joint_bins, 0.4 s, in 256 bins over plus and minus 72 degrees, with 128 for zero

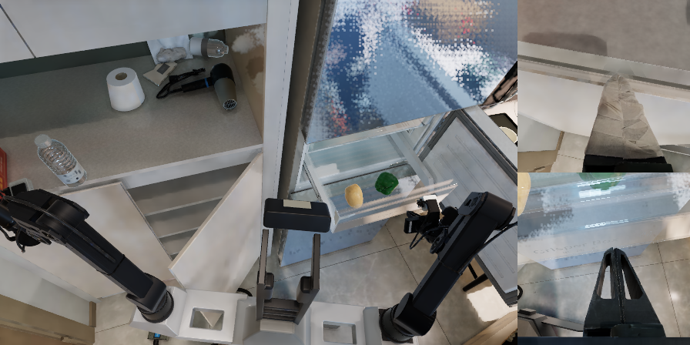R joints -31 132 -15 -74 33 -28, 341 -429 150, 79 16 -59, 19 -98 0, 0. L joints 73 111 -40 -34 -37 22, 228 679 296, 76 42 -49, 49 -87 2, 0. Camera -172 42 1098, 56 4 -83, 8 -100 1

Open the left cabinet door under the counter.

128 128 128 128 128 128 0 123 131 113 155 137 133 0
